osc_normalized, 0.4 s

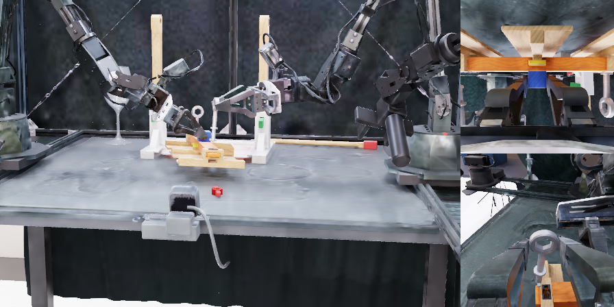R -64 -29 161, -35 93 -8, 94 35 2, 26. L 27 23 84, 30 -81 -51, 94 34 1, 24. Camera -1398 -212 321, 97 12 -19, 12 -99 1

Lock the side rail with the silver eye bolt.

[0.000, 0.000, 0.000, 0.000, 0.000, 0.000, 1.00, 0.000, 0.000, 0.000, 0.000, 0.000, 0.000, 1.00]
